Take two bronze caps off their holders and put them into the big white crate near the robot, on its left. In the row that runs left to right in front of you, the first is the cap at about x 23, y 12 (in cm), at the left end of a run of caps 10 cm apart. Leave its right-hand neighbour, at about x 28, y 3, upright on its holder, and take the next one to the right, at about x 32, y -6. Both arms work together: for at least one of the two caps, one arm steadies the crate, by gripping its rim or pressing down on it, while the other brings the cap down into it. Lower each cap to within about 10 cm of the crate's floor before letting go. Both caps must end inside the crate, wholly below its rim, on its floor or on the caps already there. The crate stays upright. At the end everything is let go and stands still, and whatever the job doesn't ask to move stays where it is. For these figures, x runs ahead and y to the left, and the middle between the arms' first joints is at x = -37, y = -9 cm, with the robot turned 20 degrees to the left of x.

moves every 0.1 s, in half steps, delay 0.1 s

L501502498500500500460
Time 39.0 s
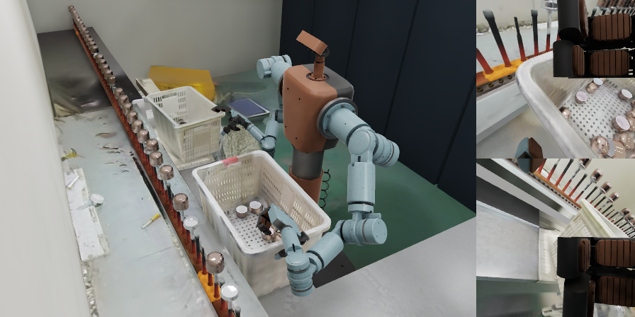C534 R480744686428564473534499406145e553739707 L531739484443580482467498594147e589711467

L503504497500500500460
L506504496501500498495
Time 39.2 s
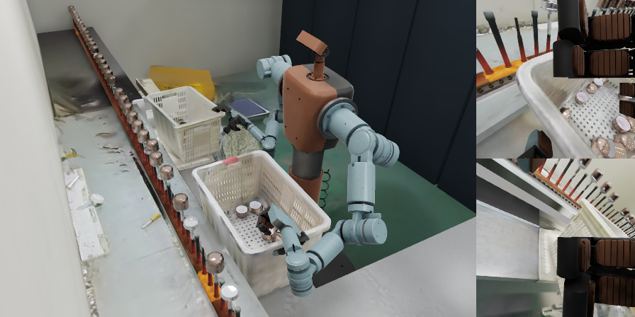C534 R480744686428564473534499406145e553739707 L531739483442580482467498594106e589711467

L505504498e514486486
L505504498e515484484
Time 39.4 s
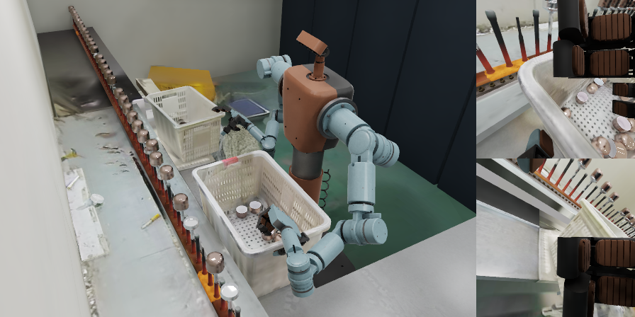C534 R480744686428564473534499406145e553739707 L531740483442580482467498594102e590710466

L506504496
L503502499
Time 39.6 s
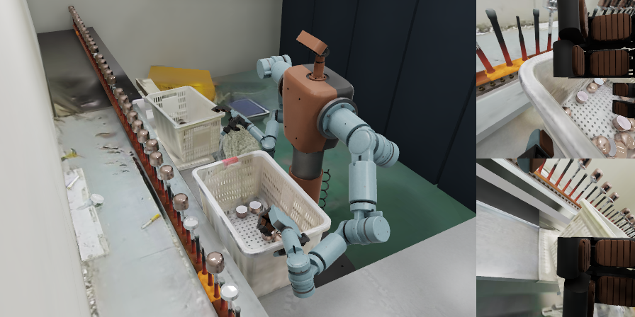C534 R479744686428564473534499406145e553739707 L532740482443580482467498594102e591709464

L503502499500500500461
L505504498500500500461
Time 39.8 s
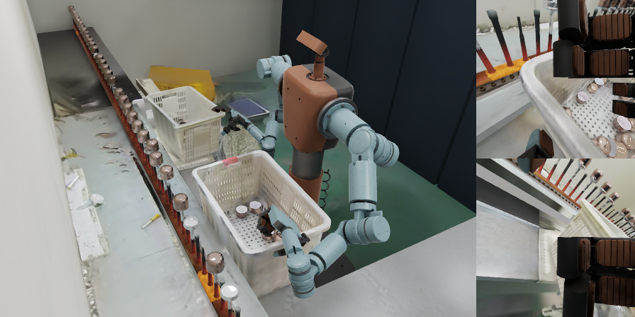C534 R479744686428564473534499406145e553739707 L532740482442580482467498594087e591708464

L506504496500502500495e511484487
L505504498501502498505e509482486
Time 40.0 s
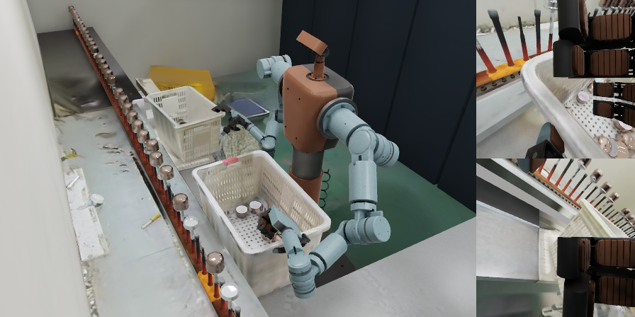C534 R479744686428564473534499406145e553739707 L532740482442579482467498594060e592708464

L506502496
L503502497
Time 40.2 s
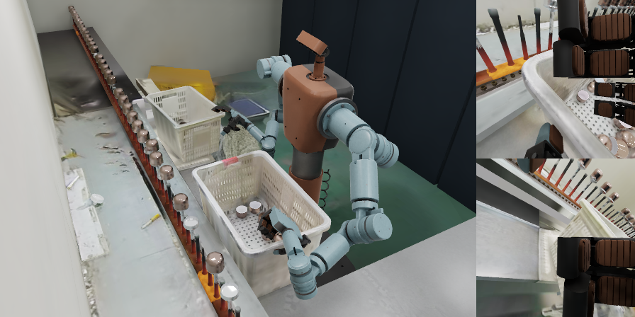C534 R479744686428564473534499406145e553739707 L532740481442580482467498595062e593706462

L503504497
L504504500
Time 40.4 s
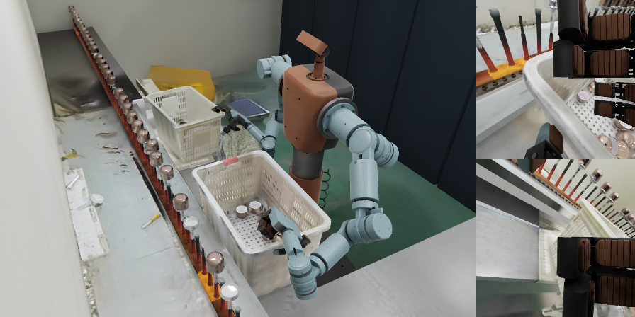C534 R479744686428564473534499406145e553739707 L532740481442580482467498594062e593706462

Le508494495
Le507494494
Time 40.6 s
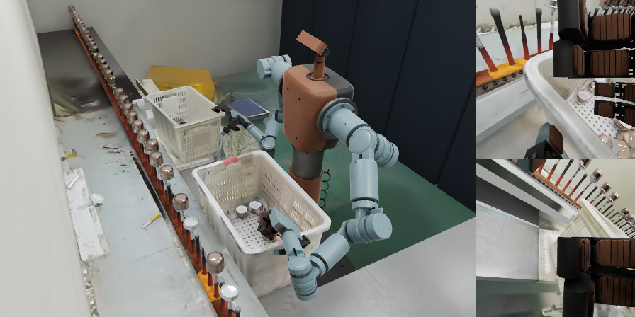C534 R479744686428564473534499406145e553739707 L532741481442580482467498594062e593705462

hold
hold
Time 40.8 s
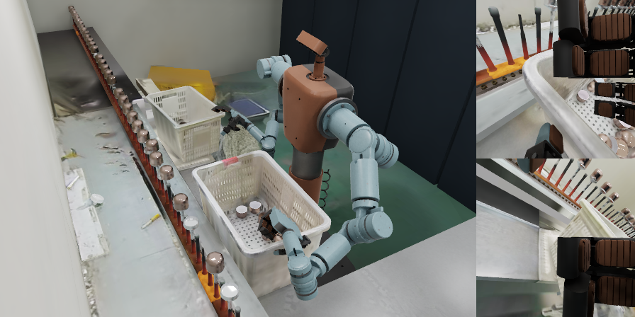C534 R479744686428564473534499406145e553739707 L533741481442580482467498595062e593705462

hold
L500500500500500500460
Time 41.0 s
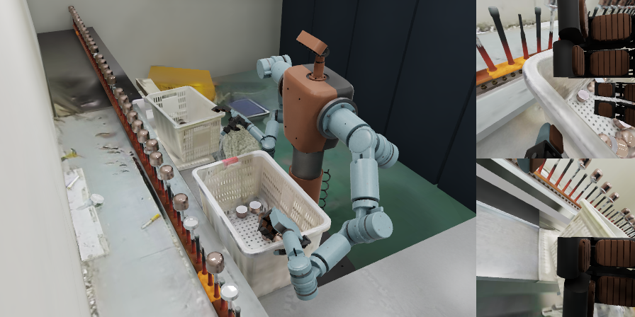C534 R479744686428564473534499406145e553739707 L533741481443580482467498595062e593705462

L500500500500500500460
L500500500500500500472
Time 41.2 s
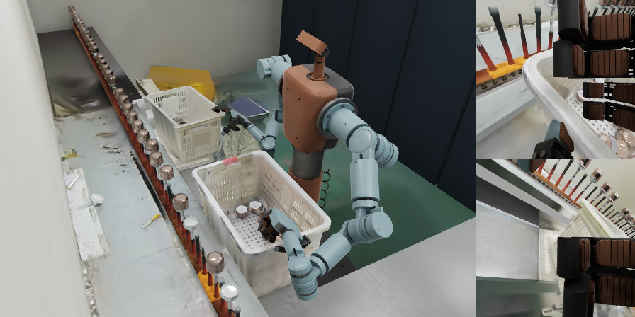C534 R479744686428564473534499406145e553739707 L533741481443580482467498595025e593705462

L502500501500500500479
L502500501500500500493
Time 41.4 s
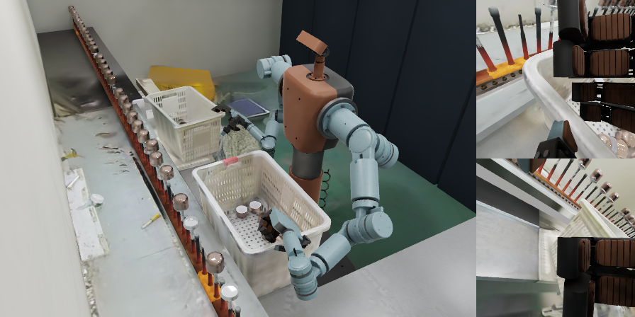C534 R479744686428564473534499406145e553739707 L533741481442580482467498595009e593705462

hold
hold
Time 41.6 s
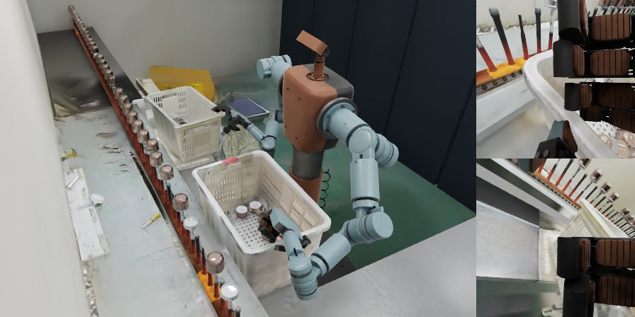C534 R479744686428564473534499406145e553739707 L533741481442580482467498595005e593705462

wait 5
R488486487500496494474
R476472474501492487474
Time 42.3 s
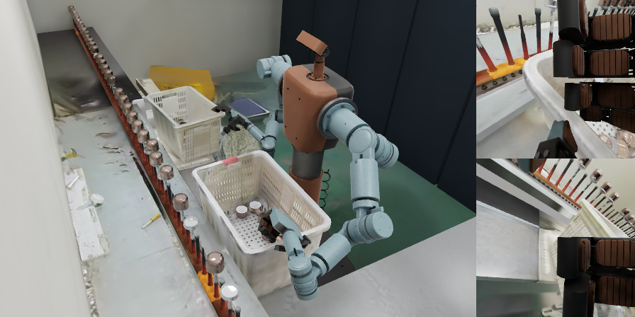C534 R479743685429565473534498406134e553739707 L533741481442580482467498595005e593705462

R458450454497484480485
R446436441497480473490e482502468
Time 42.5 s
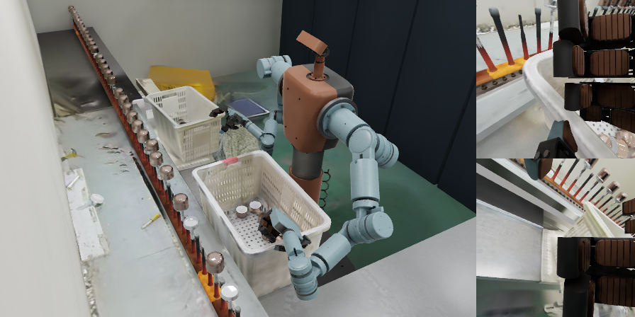C534 R476740681435570470538496407113e551739706 L533741481442580482467498595005e593705462

R443428437495480474484e476502450
R444430438495482474490
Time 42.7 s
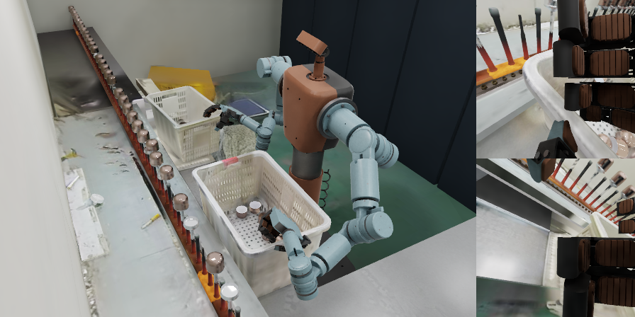C534 R470733675446577467544492411101e547739702 L533741481442580482467498595005e593705462

R441430437495480474500
R441428437495480474500
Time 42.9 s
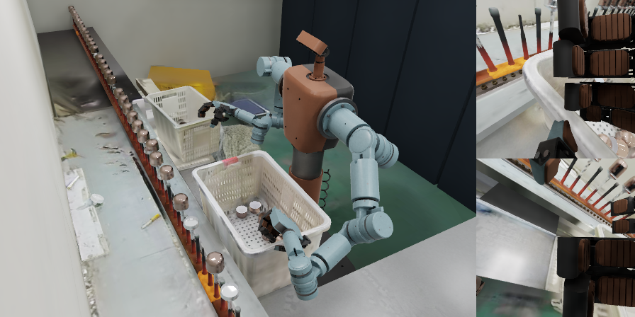C534 R464726669457582463549487414092e542739695 L533741481442580482467498595005e593705462

R450438447495484479500
R460450455496488483500
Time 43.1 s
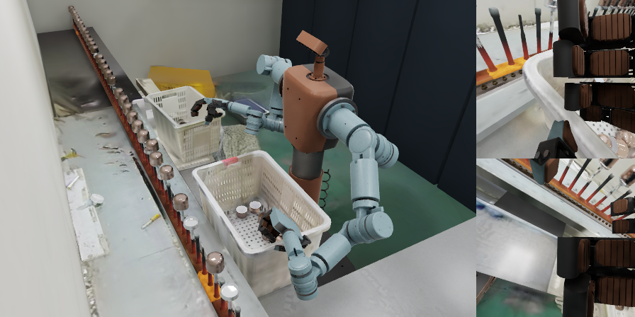C534 R458720663468586460553481418092e535737687 L533741481442580482467498595005e593705462

R479474477497494492500
R494488493
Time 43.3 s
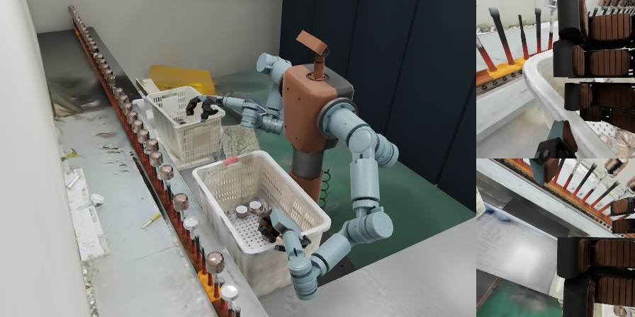C534 R454715659474587457555477420092e531734681 L533741481442580482467498595005e593705462

hold
hold
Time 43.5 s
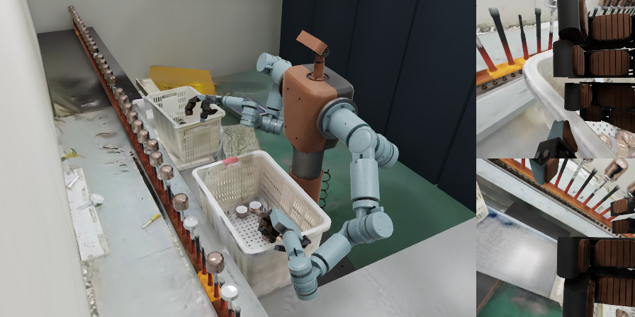C534 R454715658475586456556476421092e530734679 L533741481442580482467498595005e593705462

R495498490502496501500e498498499
R485492462506486502500e489494494
R470482422511474506500e478488485
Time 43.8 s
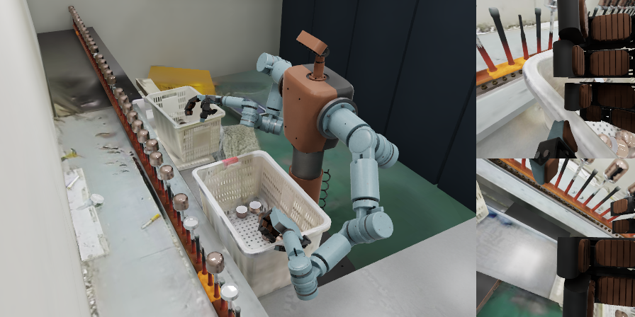C534 R453714656475587456558477422092e529734679 L533741481442580482467498595005e593705462

R460472386516464508500e465482478
R458468358522456510500e457474473
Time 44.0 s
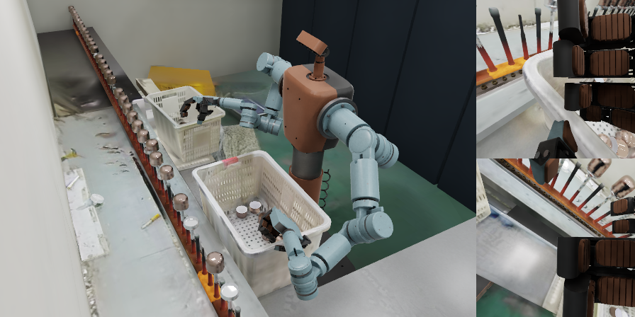C534 R449712646478588459567483428092e526732678 L533741481442580482467498595005e593705462

R459468332525448514500e452468469
R467476318527444513500e448462467
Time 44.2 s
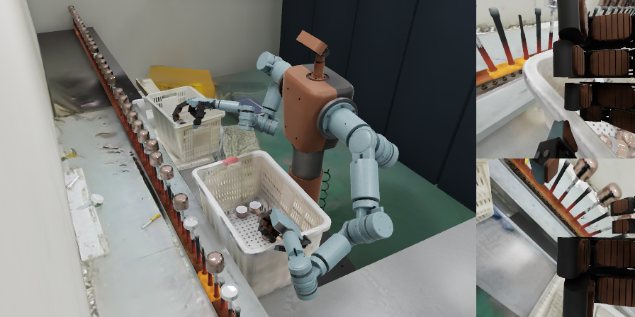C534 R444709630481591463580492440092e522729675 L533741481442580482467498595005e593705462

R477484314528444511500e448454463
R484492318529444509500e448446463
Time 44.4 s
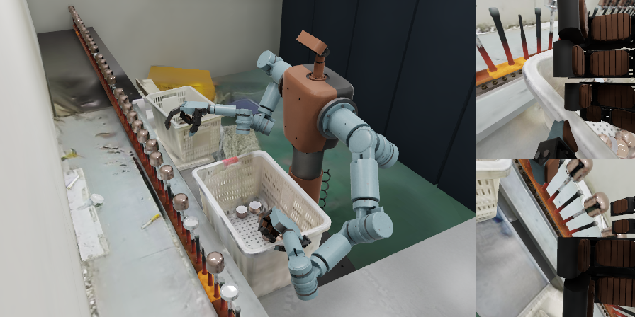C534 R441707610485594469591501458092e516725671 L533741481442580482467498595005e593705462

R489500333528448506500e450442464
R490504353526452504500e453438465
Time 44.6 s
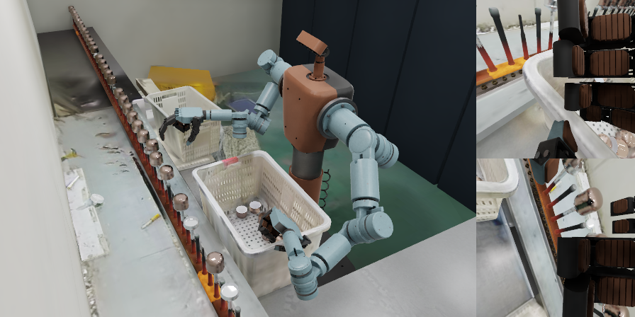C534 R440707590489596476598506479092e511720667 L533741481442580482467498595005e593705462

R490506374525456503500e456436468
R488504397519462501500e464436471
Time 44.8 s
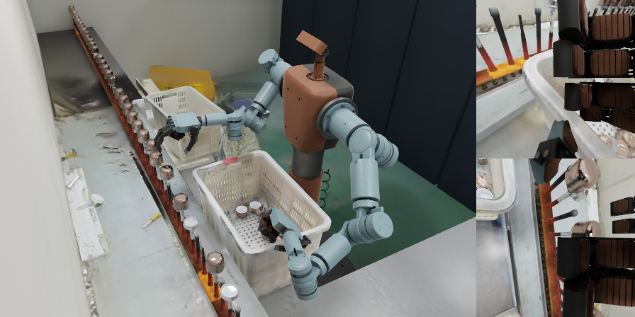C534 R439709575492598484600508498092e506713664 L533741481442580482467498595005e593705462

R486502420516468498500e469438473
R485496439513476499500e477442476
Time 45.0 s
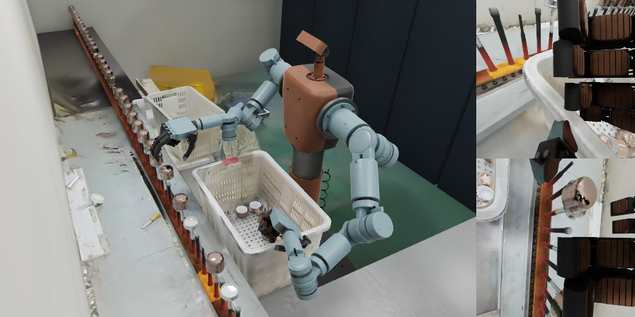C534 R438709564494599490599507512092e502707661 L533741481442580482467498595005e593705462

R482490457509482499500e482448480
R484486470505486498500e486458486
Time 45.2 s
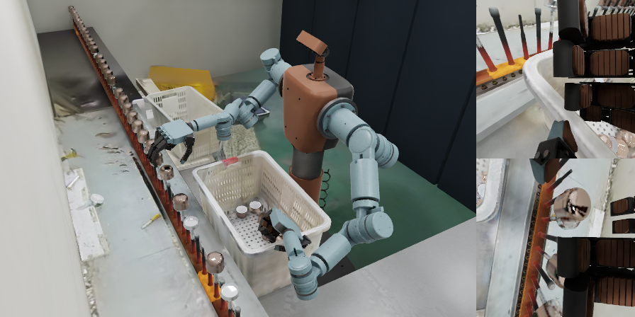C534 R437709558496600493598506521092e500701659 L533741481442580482467498595005e593705462

R486486480503490499500e491468490
R491490490503494499500e496482494
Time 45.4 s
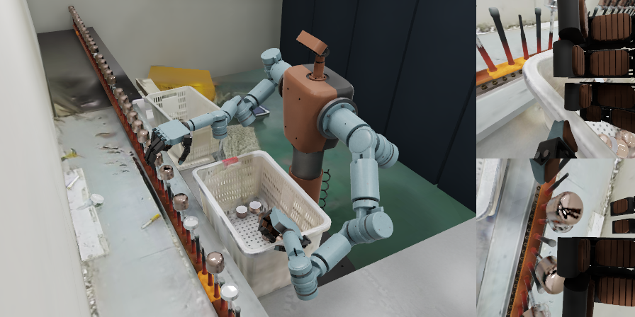C534 R435708556497600495597504526092e499697657 L533741481442580482467498595005e593705462

R496496499e499492497
hold
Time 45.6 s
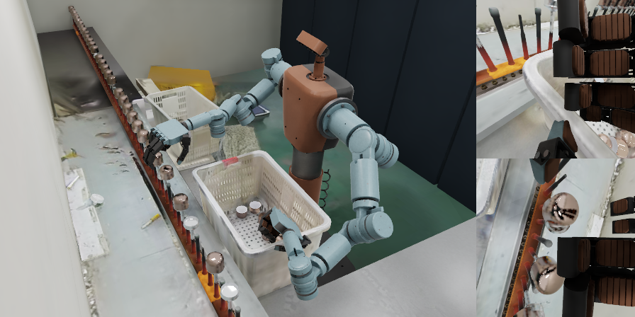C534 R434707555497600496596504527092e498695657 L533741481442580482467498595005e593705462

hold
hold
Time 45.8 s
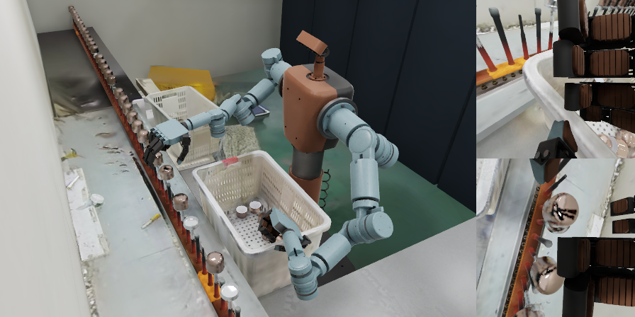C534 R434707555498600496596503527092e498695657 L533741481442580482467498595005e593705462

hold
R500512496
R501522492
R502518494
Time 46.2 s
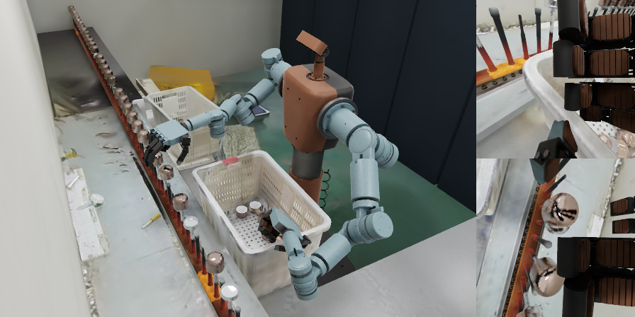C534 R434708554498600495596503527092e499695656 L533741481442580482467498595005e593705462

R502518494
R502524494
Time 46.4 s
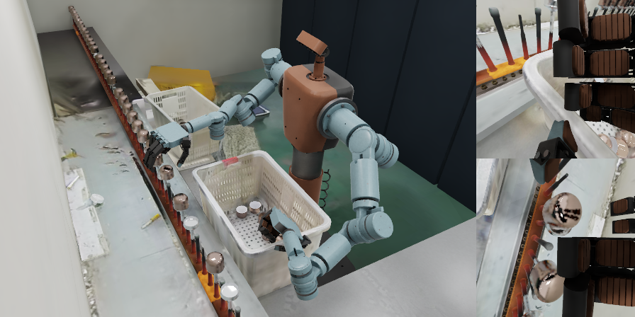C534 R434710553498600495596504527092e499695656 L533741481442580482467498595005e593705462

R501518496
R500518500
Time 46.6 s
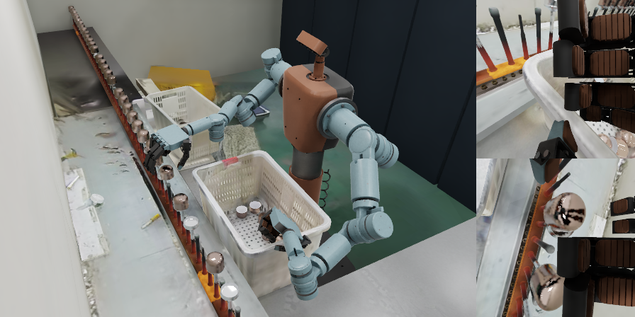C534 R435713553498600495596504527092e500696655 L533741481442580482467498595005e593705462

R498524499
R498518499
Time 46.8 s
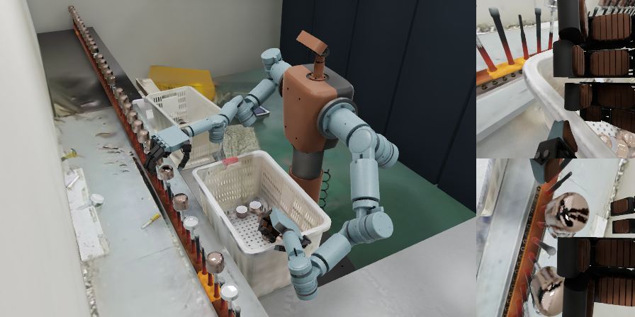C534 R435714552498600495596503527092e500696655 L533741481442580482467498595005e593705462

R496518499
R494522498
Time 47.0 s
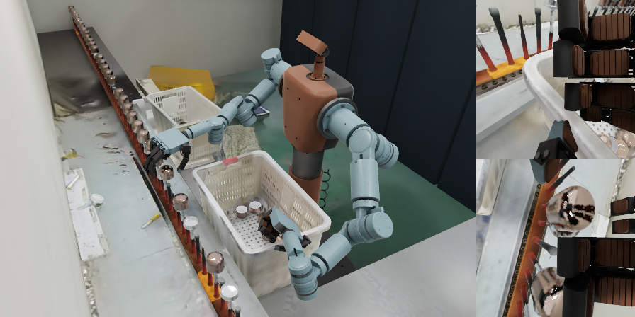C534 R434716553498600495596503527092e501697655 L533741481442580482467498595005e593705462

R494522500501500503491
R496520500502500501491
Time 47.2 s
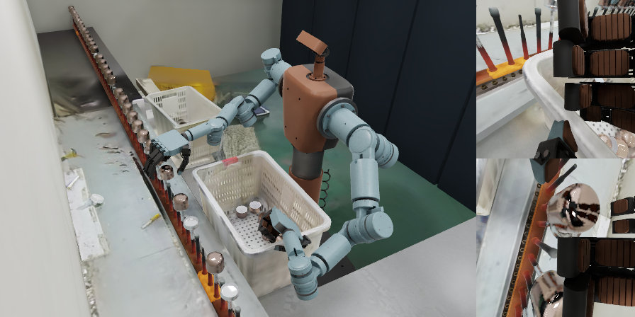C534 R434719552498600495596504527090e501697655 L533741481442580482467498595005e593705462

R497512501500500500460
R500504500500500500460
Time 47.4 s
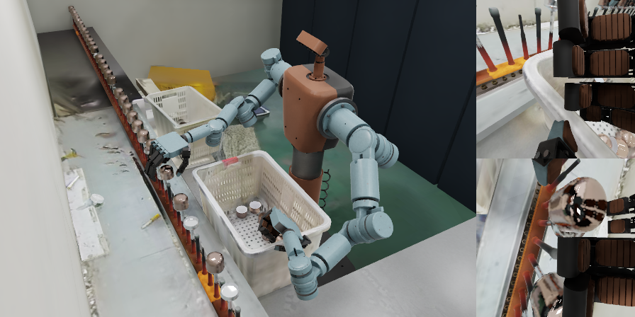C534 R434721552498600495596504527052e502697654 L533741481442580482467498595005e593705462

R500502500502500501460
R500500500500500500460
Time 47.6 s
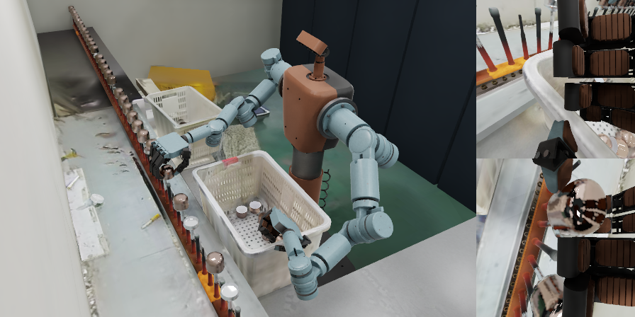C534 R434721552497600495596504528042e502697654 L533741481442580482467498595005e593705462

R500500500500500500467
R500500500500500500469
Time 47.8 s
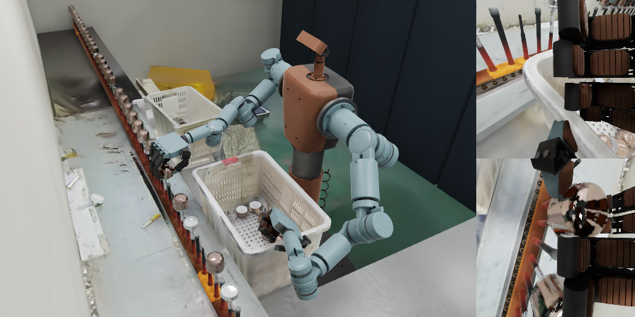C534 R433721552497600495596504527038e502697654 L533741481442580482467498595005e593705462

R500500500500500500470
R500500500500500500470
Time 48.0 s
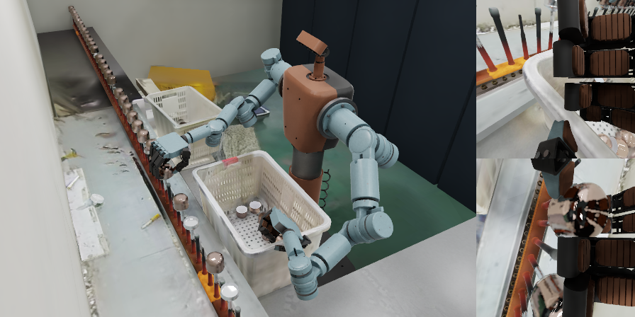C534 R434721552497600495596504527037e502697654 L533741481442580482467498595005e593705462

R504486500
R508472497
R535446488489494502490
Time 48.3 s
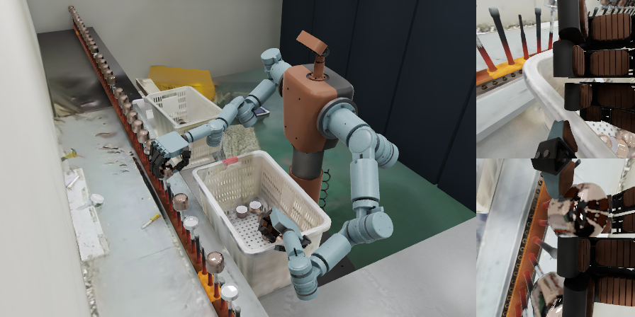C534 R434719552497600496596504528037e501697655 L533741481442580482467498595005e593705462

R559422480481488506490
R564432479479486505490
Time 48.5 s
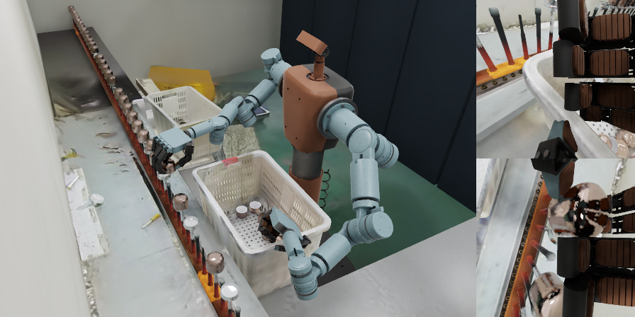C534 R442709549495599489594508532037e500698657 L533741481442580482467498595005e593705462

R558448482479488505490
R531476492489492502490
